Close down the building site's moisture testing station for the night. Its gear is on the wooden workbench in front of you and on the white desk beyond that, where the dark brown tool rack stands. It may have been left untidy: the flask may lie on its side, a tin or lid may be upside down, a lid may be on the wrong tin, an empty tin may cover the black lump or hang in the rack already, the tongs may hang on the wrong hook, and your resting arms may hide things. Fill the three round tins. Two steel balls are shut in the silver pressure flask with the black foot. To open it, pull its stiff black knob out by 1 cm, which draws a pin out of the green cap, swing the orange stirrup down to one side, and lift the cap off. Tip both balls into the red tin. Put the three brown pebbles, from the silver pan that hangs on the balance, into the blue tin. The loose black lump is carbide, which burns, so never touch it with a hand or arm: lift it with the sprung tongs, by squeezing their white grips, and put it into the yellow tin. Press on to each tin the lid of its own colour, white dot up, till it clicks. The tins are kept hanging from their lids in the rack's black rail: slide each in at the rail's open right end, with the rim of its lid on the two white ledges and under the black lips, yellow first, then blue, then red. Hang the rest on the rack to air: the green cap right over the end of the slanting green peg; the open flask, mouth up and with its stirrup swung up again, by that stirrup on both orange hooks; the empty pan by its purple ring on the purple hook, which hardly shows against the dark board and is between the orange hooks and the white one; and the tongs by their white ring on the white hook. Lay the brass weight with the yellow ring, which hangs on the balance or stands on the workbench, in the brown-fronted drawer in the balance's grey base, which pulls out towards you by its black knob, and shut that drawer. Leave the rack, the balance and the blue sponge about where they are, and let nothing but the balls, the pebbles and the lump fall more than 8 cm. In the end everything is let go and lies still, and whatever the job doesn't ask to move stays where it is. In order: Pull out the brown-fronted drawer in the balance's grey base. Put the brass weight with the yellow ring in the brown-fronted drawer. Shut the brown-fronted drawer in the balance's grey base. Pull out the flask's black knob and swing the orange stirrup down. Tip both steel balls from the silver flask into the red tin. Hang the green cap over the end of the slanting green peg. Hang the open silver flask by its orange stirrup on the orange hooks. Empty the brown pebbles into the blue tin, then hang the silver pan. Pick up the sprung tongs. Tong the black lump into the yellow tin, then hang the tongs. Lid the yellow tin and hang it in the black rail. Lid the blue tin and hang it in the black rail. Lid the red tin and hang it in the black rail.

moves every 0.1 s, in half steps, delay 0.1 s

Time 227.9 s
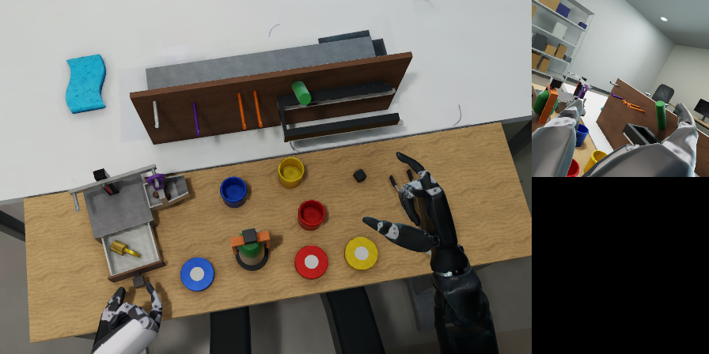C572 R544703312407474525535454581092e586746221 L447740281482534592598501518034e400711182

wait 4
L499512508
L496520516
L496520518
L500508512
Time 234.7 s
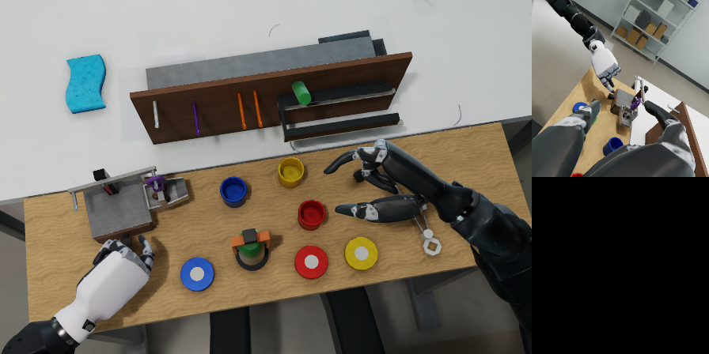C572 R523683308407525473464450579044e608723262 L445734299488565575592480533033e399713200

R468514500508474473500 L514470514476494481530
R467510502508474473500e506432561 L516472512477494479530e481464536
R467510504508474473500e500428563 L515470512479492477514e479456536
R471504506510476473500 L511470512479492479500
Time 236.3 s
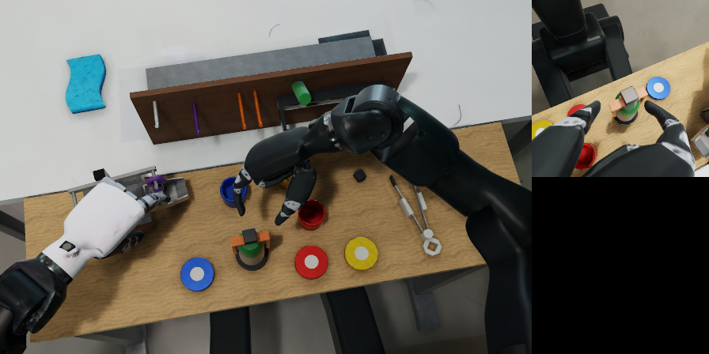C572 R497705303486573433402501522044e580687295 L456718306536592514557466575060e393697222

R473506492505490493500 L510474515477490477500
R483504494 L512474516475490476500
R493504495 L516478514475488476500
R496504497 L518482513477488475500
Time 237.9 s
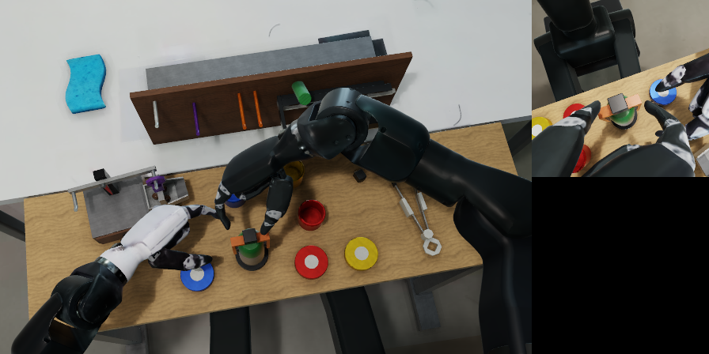C572 R492709300495575434401507515044e574679297 L479732300579558482527494596060e404714226

L519518491495498493500e502502502
L513516494494498497500
L510512497
L508508499498498498500
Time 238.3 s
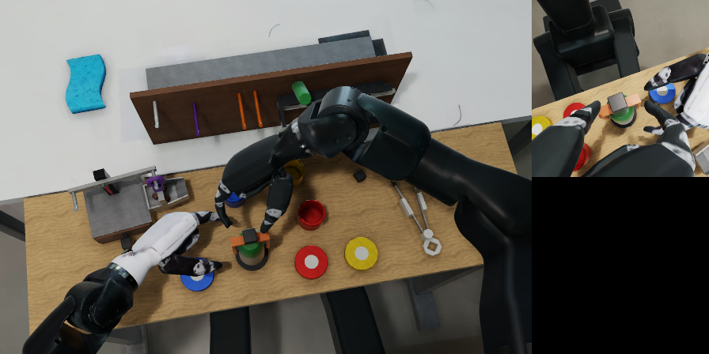C572 R492709300495575434401506515044e574678297 L482735298582554480526497597060e405716226

L508508501
L508510499
L510512499498500498500e499496508
L506510501e495490507
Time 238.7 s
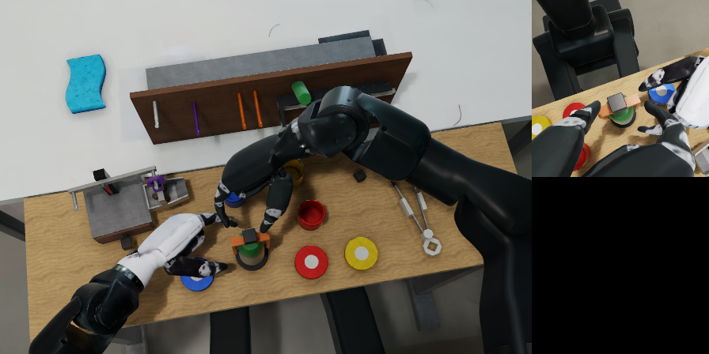C572 R492709300495575434401506515044e574678297 L484737298583553480525497597060e406717226

L502504500
L495498503
L497498504
hold
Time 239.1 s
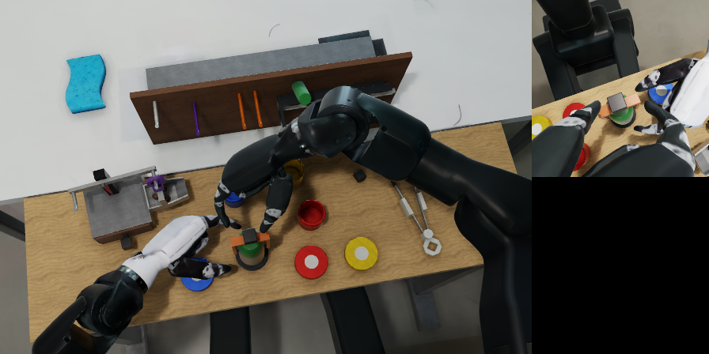C572 R492709300495575434401506515044e574678297 L485738297583552479526498597060e406716226

hold
hold
hold
hold
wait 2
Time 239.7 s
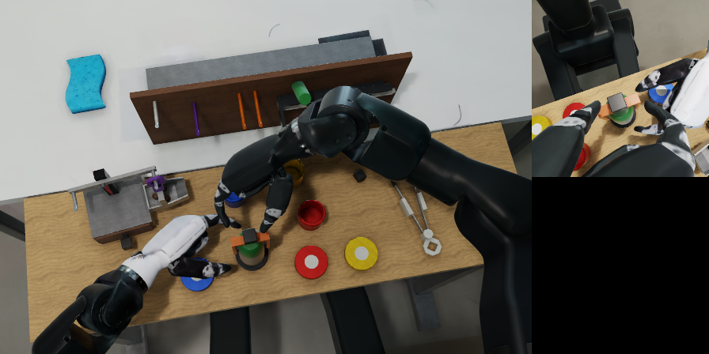C572 R492709300495575434401506515044e575678297 L485738298583552480525498597060e406716227

R503512494 L510510501
R503522492 L522518501
R505526491 L526520500
R505522493 L518512498
R505520495 L514512500
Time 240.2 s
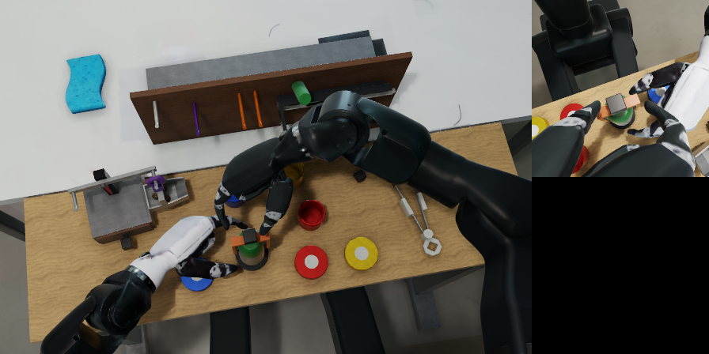C572 R492710300494575434401505515044e575679297 L488740298583552479526497597060e407718228

R505518495 L512512502e503496510
R505520495 L514514498e502494512
R505520495 L514512500
R505520495 L514510502
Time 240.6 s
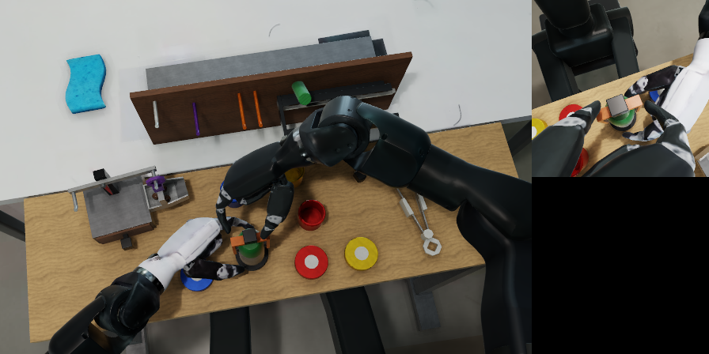C572 R492713299494575434401505515044e576681297 L491742298583552480525497597060e408718229

R503520492 L514508500
R503516494 L510506499
R503510496498498498460 L506504501500500500460
R502508498498500498460 L502502500500498502460e497494506
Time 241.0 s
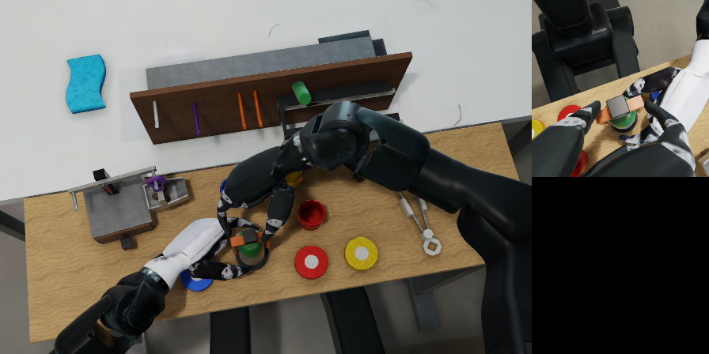C572 R492715298494575434401505515032e576682296 L493743298583552479526497597051e409719230

R502506498500500500484 L502502500500500502462e497492506
R502506498500500498484 L500502500500500502462
R502508498500500498484 L500502500500500500462
R500508498
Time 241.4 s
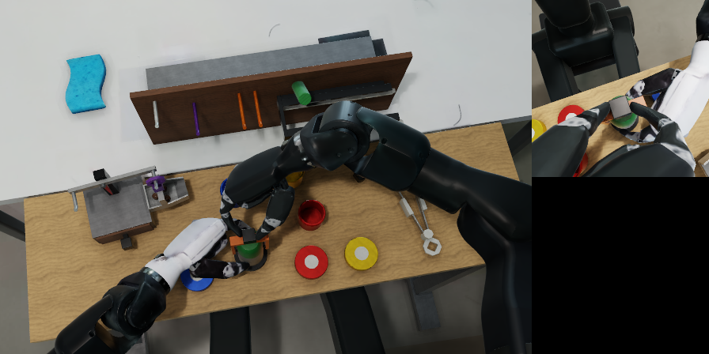C572 R493715298494575434401505515020e576682296 L493743298583552480525497597043e409718231

R500508498
R502508500
R502508500
R502508498
R502506498
R500508498
R500508498
R502508498
R502506498
R502508500
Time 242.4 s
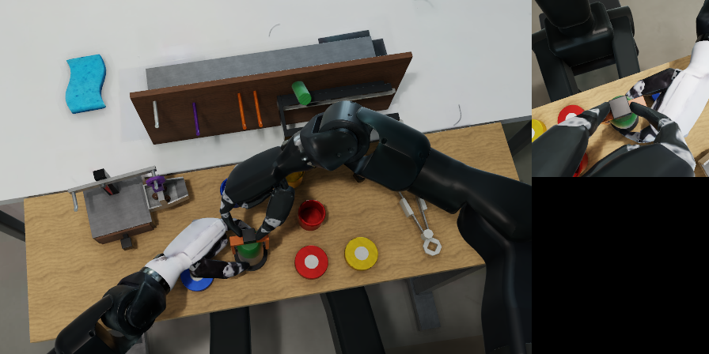C572 R493715298494575434401505515020e576682296 L493743298583552480525497597043e409718231

R500508498
R500508498
R502506498
R502506500
R502508498
R500502498 L500504500
R500494498 L500508500
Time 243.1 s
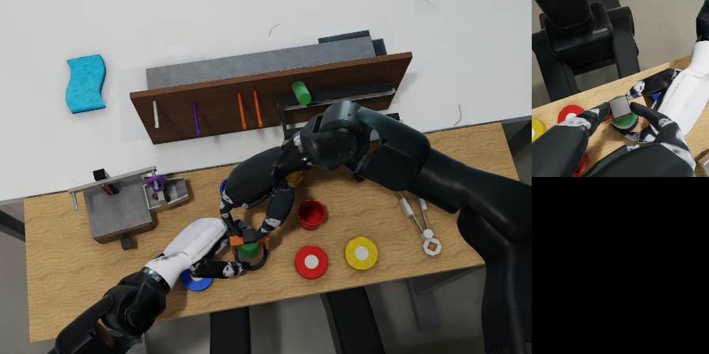C572 R493715298494575434401505515020e576682296 L493743298583552480525497597043e409718231

R500490498 L500512500
R502488498 L498514500
R500484498 L498518498
R498478498 L496524497e495492503
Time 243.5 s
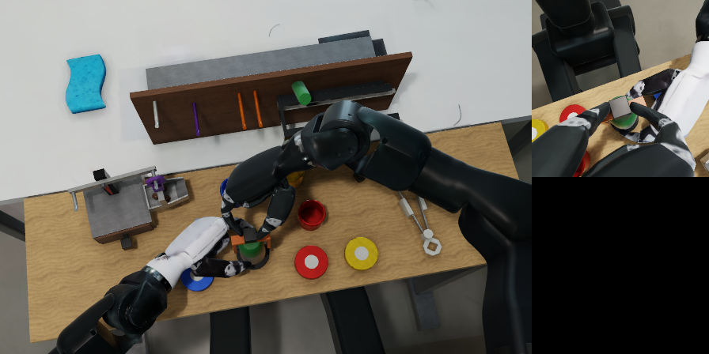C572 R493714298495575435401506515020e577681296 L494743299583551480526495596043e410719231

R498474498 L492522497e491488505
R496472497 L491522495495500505490
R494478497 L488522496495498505490
R494484497 L488522496495498505490
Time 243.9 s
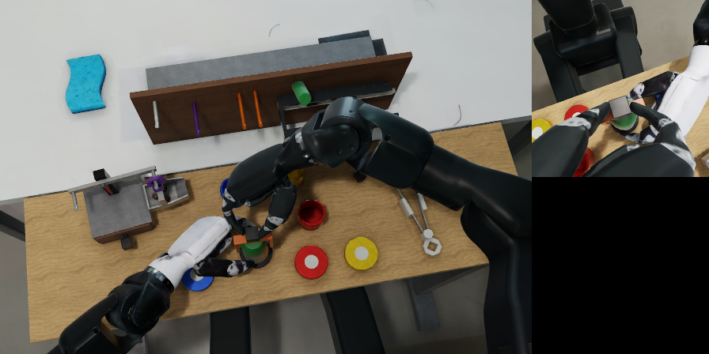C572 R494712298496575434401508515020e577680297 L495743299584550481526494596043e409718232

R496486497 L488522496495498505490
R496494497 L488516496495498505490
R496500497 L488510496495498505490
R496504497 L488506496495498505490e487478508
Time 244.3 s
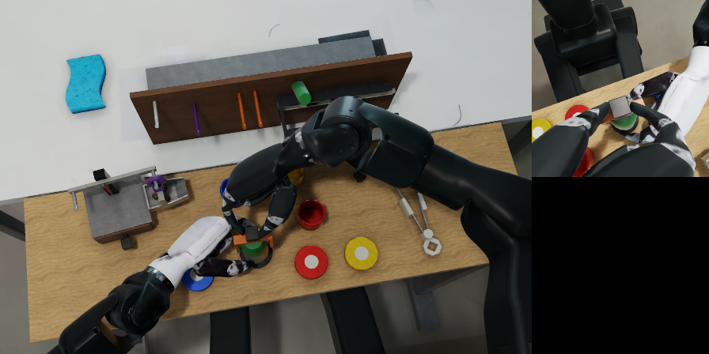C572 R494712298496575434401507515020e577680297 L495743299584550481526494596043e409718232

R494508497 L488504496495498505490e485476510
R496504499 L491506495497500506490
R496502497 L492506497
R496502497 L494506497
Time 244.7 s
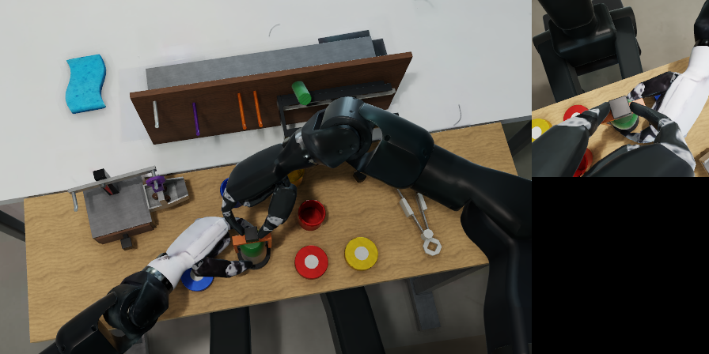C572 R494712298495575434401506515020e577680297 L494743299583551480525496597043e408715233

R496502497 L495506495
R496502497 L495506495
R496502497 L495506495
R496502497 L495506495
R496502497 L495506495
R496502497 L494504497
L496504497
L496504499
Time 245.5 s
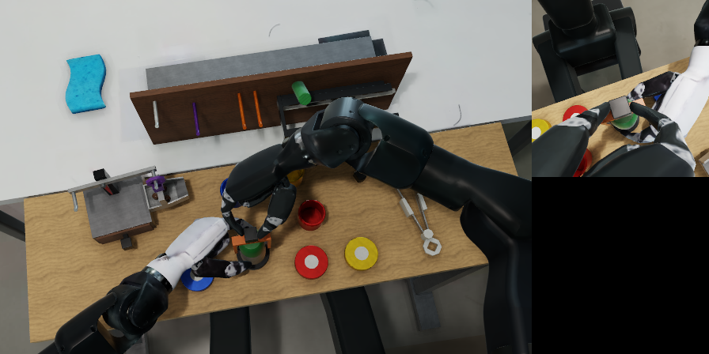C572 R493712298495575434401506515020e577680297 L494743298583552480525496597043e408715233

L498504500
L498504500
L498504500
L498504500
L498504500
L498504500
L498504500
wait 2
R501502494506500501490
R502502488514500502490
R505504478527502506490
R508506471539502509490
R512506467543500510490 Le494484511
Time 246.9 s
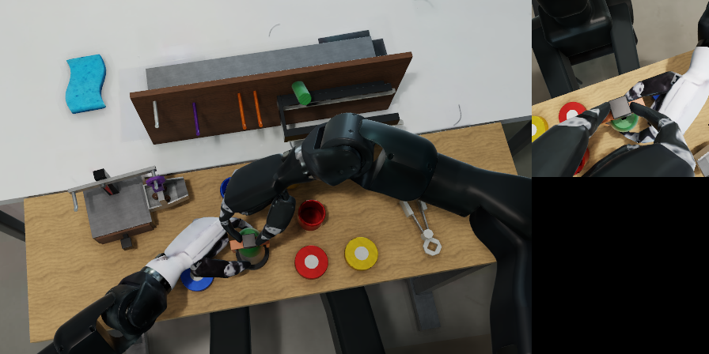C572 R493713295493584446401501515020e581680296 L493743298583552480525496597043e407714233

R517512466545500508490 Le492482513
R517518464545500508490 L500506498
R517524464545500508490 L500504500
R517526464543500508490 L502504500
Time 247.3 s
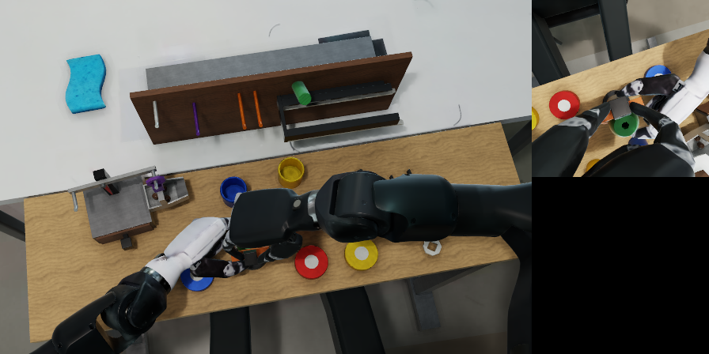C572 R494715288486596477401489513020e588681295 L493743298583552481525496597043e406712235

R515524466544500506490 L502504498
R514528468544502506490e499616464 L500504498e494484511
R512532467541502508490e495648449 L500504500e494480515
R508552455531502510490 L500498498
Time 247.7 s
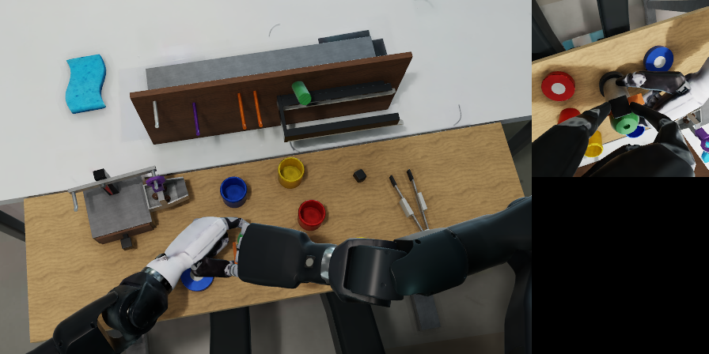C572 R496718284480597516402479507019e589691292 L493744299583552481525496597043e406711236

R508558453531500506490 L500492498
R509554461532500504490 L500494498
R509552465530498504490e509596431 L503494496
R510544473520500501490e514590429 L502494498e494480513
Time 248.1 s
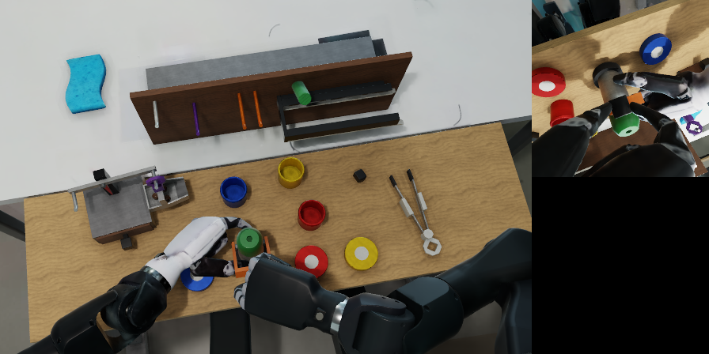C572 R496725279473585545405470499019e589709283 L493744299583553481525497597043e405709237

R509542475510502499490 L505494497e494476517
R508530483 L505494497
R507522491e507518481 L505494497
R506508503e505508491 L505494497
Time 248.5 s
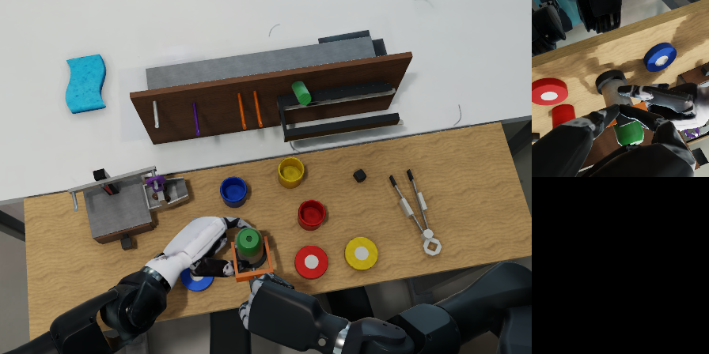C572 R497730276472581552405469496000e590720274 L493743299582553481525497597043e405706239

R504506503 L505494497
R504506501 L505494497
R506506503 L505494497
R506506503 L505494497
R506504503 L506494499
R505504505 L504494499
R505504505 L504496499
R506504503 L504496499
R505504505 L504496499
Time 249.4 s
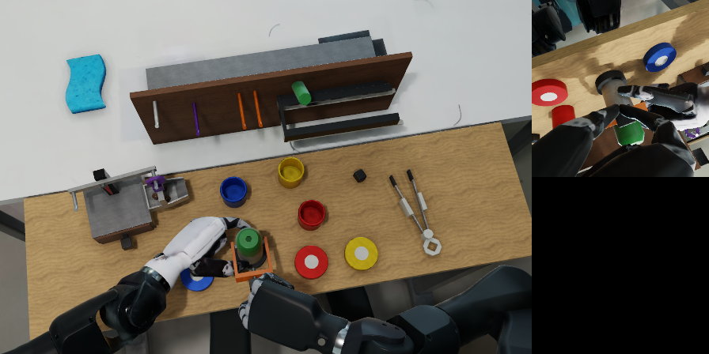C572 R496730276472581552405469497000e590721273 L492743299583553481525497597043e404706239

R505504505 L504496499
R506506503500500498540 L504496499
R506506503500500498540 L504496499
R507506505501502496524 L504498501
R507506505501502496507 L502498500
R507504505
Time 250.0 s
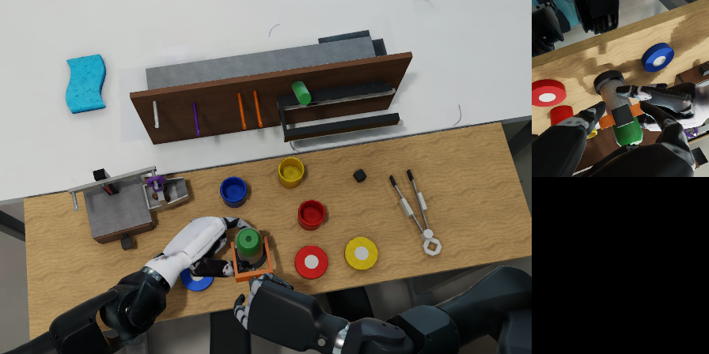C572 R496730275471580552405468496036e590721273 L492743299583553481525497597043e404706239

R507504505
R507504505
R507504505
R509496505
R511486506
R516464512e498498502
R520444519501500496500e494490511
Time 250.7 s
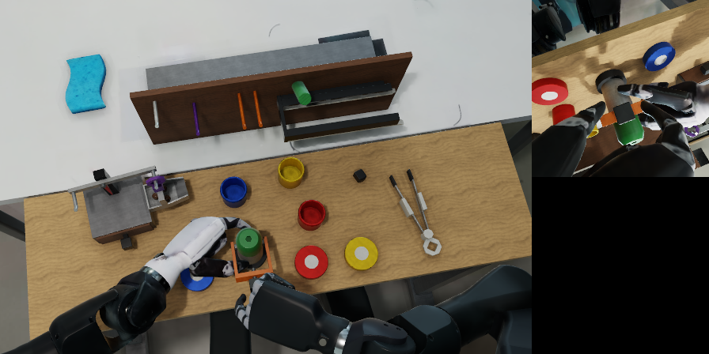C572 R497728276472581552405469497036e590720274 L492743299583553481525497597043e404706239

R522438533495498491500
R519432551495496489500
R521418584502502488523e511402568
R522424590498502484523e514396562
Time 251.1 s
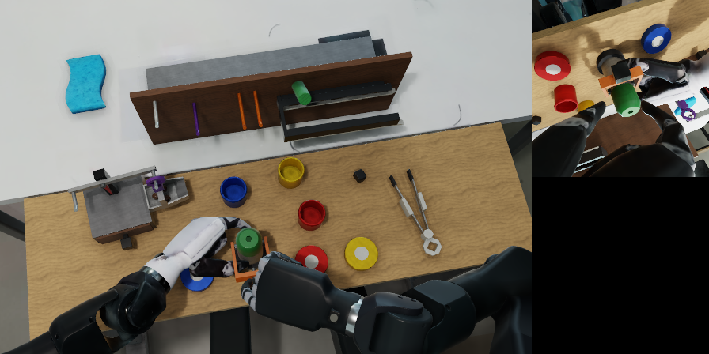C572 R500715282473585545404471497042e590712281 L492743299583553481525497597043e404706239

R508450574489504480511
R499466564485506478500
R487476551479506477500
R482480544477506479500
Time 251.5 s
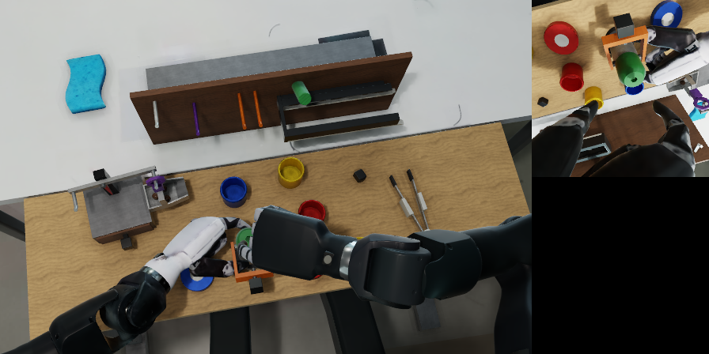C572 R500709293485593533401484501056e588697290 L492743299583553481525497597043e404706239

R477482537474508484500e468424530
R475484533471512488500e470428526
R480480540471516492500
R479480539470518496500
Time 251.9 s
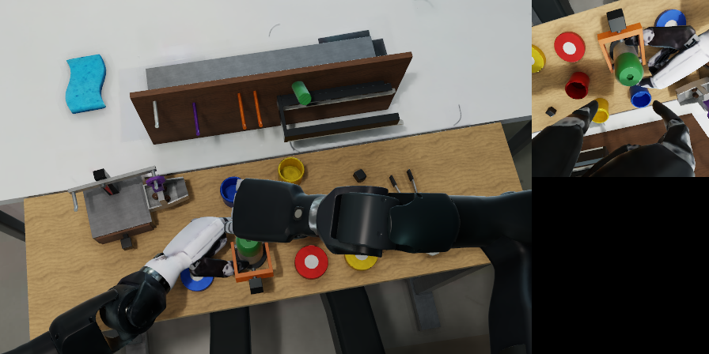C572 R496707300497600508401496510056e582687295 L492743299583553481525497597043e404706239

R483504520468518498500
R490522503468518498500e492492503
R499534490476514499500e506500499
R509530495488510500500
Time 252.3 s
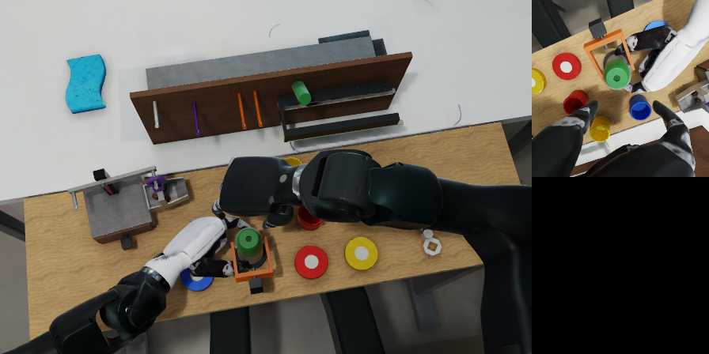C572 R492709301497599490402499520056e578685295 L492743299583553481525497597043e404706239

R511522493492506501500
R513526492490506499500
R511522493492504499500
R509520493494504499500
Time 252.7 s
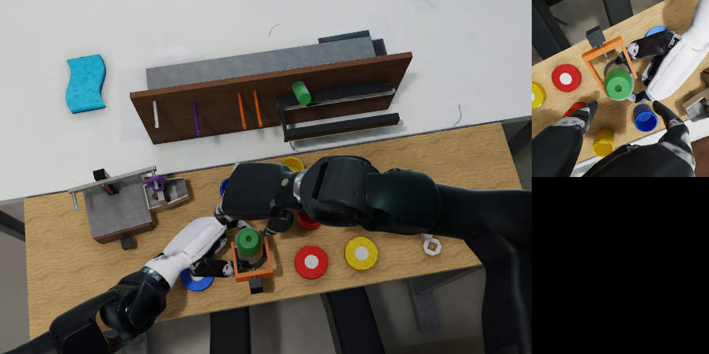C572 R493714300495599484403499525056e579688294 L492743299583553481525497597043e404706239

R509512495
R508512497
R508514499
R508518499496502497500
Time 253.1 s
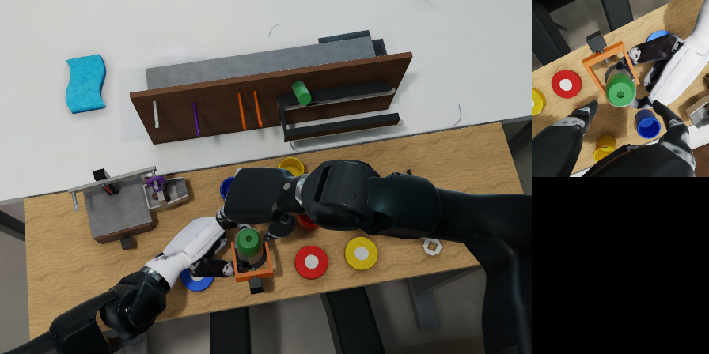C572 R493715298494598482403499525056e580690294 L492743299583553481525497597043e404706239

R508514501
R506510501e508494501
R506504501
R507500505
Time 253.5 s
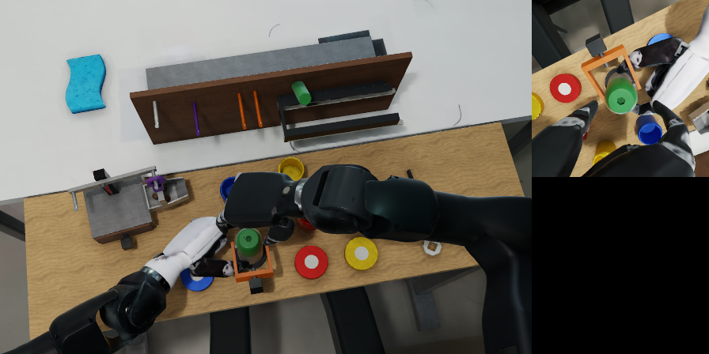C572 R493719297495598480403500525056e581691293 L492743299583553481525497597043e404706239

R507496507
R507496505
R507496505
R507498505
R507498507
R507498507
R507496505
R507496505
R507498505
R507498505
R507498505
R510504503
R512510502
R510518501
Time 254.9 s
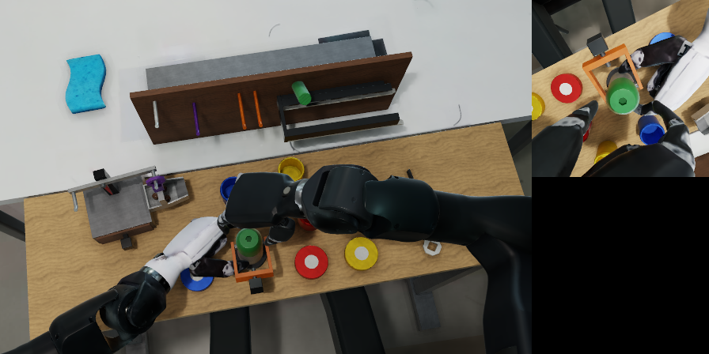C572 R493719298494598481403499526056e581691293 L492743299583553481525497597043e404706239

R510522501
R510524499
R510522499
R508518499500502498500
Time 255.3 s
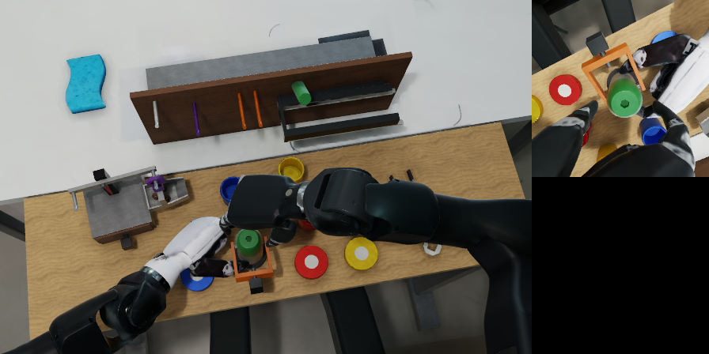C572 R494722298494598480404499526056e582693293 L492743299583553481525497597043e404706239

R506516501
R506518501
R506516501e499520492
R506512501500500498460e499516494
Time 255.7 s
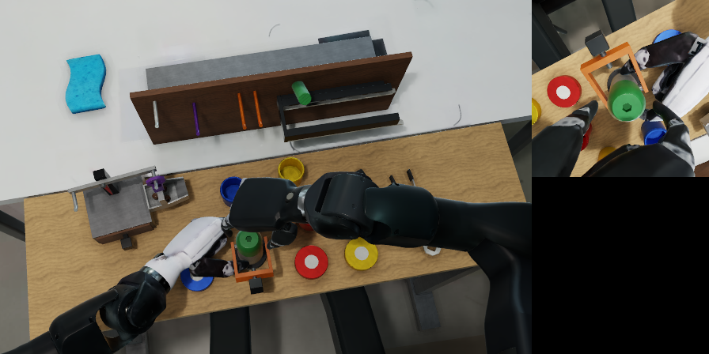C572 R494724298494598482404499527056e582695292 L492743299583553481525497597043e404706239

R503508496498500498460
R505506497499500496466
R504504499500500498467
R504504499500500498467
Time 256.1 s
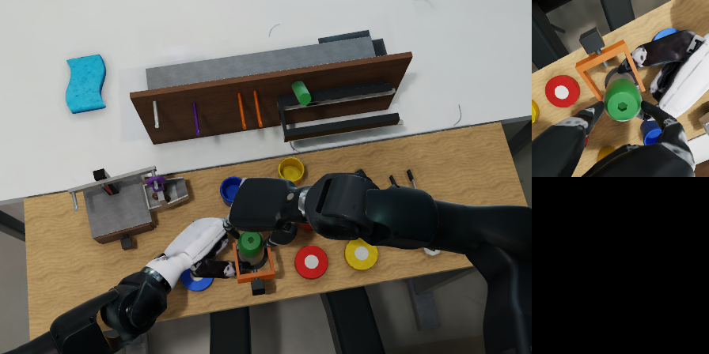C572 R494724298493598481404498527037e582696291 L493743298583553480525497597043e405706239

R506506499
R506506501
R506506501
R506506499
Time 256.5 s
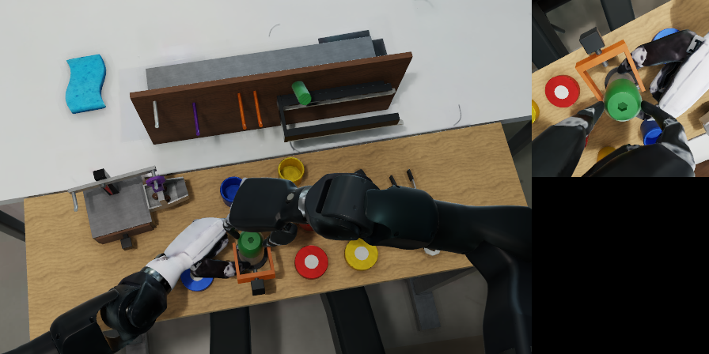C572 R494724298493598482404498527037e582696291 L493743298583553480525497597043e405706239

R506506501
R506506501
R506506501
R506506499
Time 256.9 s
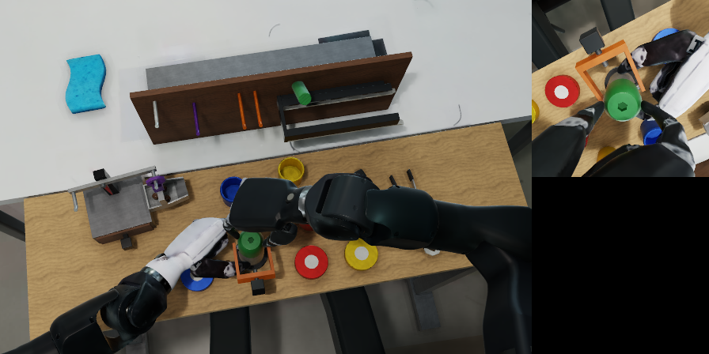C572 R494724298493598482404498527037e582696291 L493743298583553480525497597043e405706239

R506506499
R506506501
R506506501
R506506501
R506506501
R506506499
R504498499
R504490501
R504474501
R504460501
R508448513508500503490
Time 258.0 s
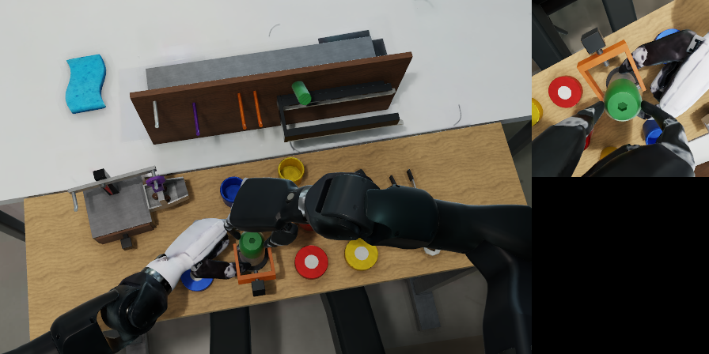C572 R494723297494598481404500528037e582695292 L493743298583553479526497597043e405706239

R515448526513502508490
R526452544522508515490
R535458557528512518500
R542462562530514518500
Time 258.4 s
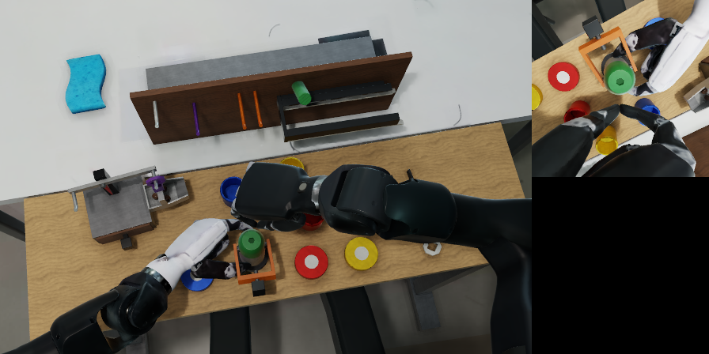C572 R496713303486599492405489529001e586692292 L493743298583553479526497597043e405706239

R546470561528516518500e553524479
R535484537517510510500e531528482
R532492531513512508500
R533484541521516511500
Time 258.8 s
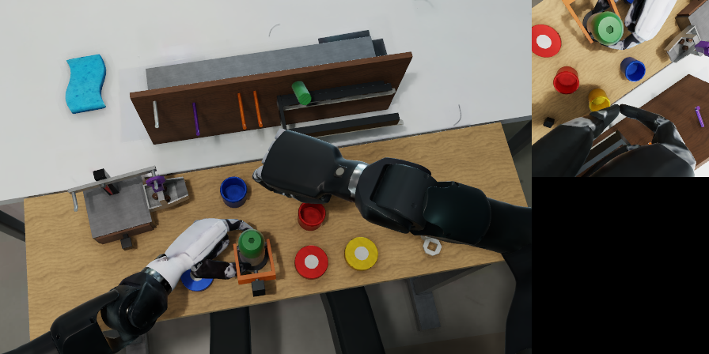C572 R502706313474596511410472534001e594694290 L493743298583553479526497597043e405706239

R526482534515512508500
R529482536515516508500e510530483
R534472549523522511500e505540478
R521492525511512508500
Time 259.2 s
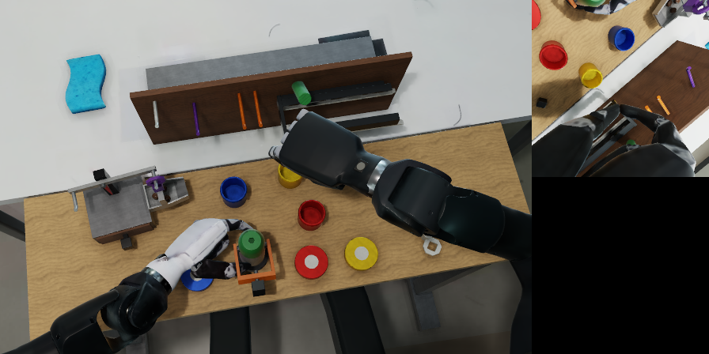C572 R509697325468589532420456540001e597698287 L493743298583553479526497597043e405706239

R517500521509512505500
R525478540519522507500
R518482529511516506500e482536485
R517484524509514505500e472542484
